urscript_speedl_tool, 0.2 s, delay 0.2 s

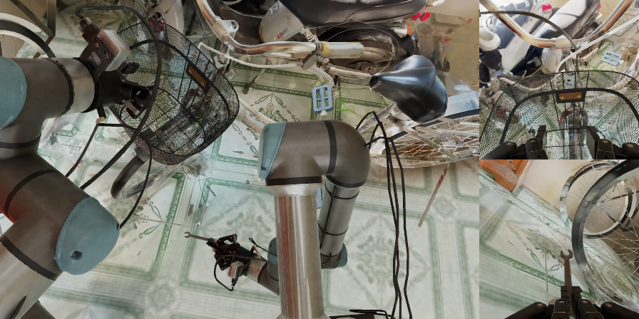R -74 1155 275, -79 33 51, 25 -59 77, 8. L -172 498 422, 31 69 65, 65 35 -67, 50. Camera 1304, 2 89 46, 100 -2 0

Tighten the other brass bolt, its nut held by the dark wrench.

speedl(in_tool([-0.112, -0.100, 0.079, 0.25, -0.44, 0.85]), a=5) # right
rq_move(254) # right
speedl(in_tool([0.000, 0.000, 0.000, 0.00, 0.00, 0.00]), a=5) # left
rq_move(109) # left
